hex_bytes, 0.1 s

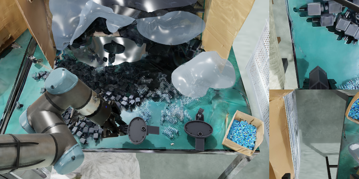R 553 430 351, 3 88 47, -100 0 6, 88. L -84 771 366, 46 89 -4, 7 1 100, 32. Camera 842, -4 82 57, 100 5 0

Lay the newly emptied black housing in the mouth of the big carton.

800800800800800800000800800800800800800FFF
